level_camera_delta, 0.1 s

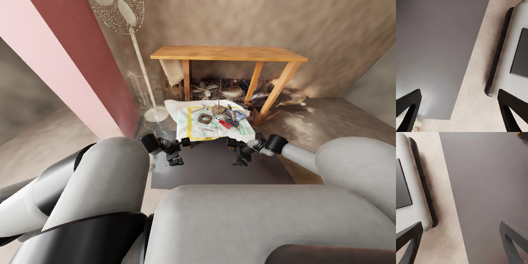R 212 552 337, -40 91 11, 26 0 97, 89. L -96 551 337, 41 90 11, 27 0 -96, 89. Base. Camera 717, 1 72 69, 100 -1 0

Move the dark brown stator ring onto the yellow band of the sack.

R500500500500500500500 B510499500
